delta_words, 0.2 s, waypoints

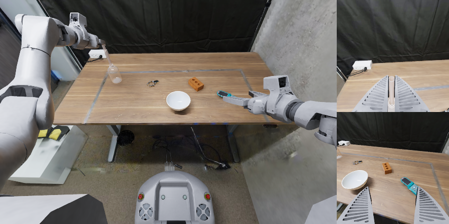R 306 451 424, -20 58 79, 97 0 25, 118. L -386 384 784, 6 54 84, 100 0 -7, 14. Base. Head 0 53. Camera 658, -1 80 60, 100 1 0

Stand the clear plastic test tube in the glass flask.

R right 0 L down 22 away 1 tipaway 0 close 5 B500500500 E500500
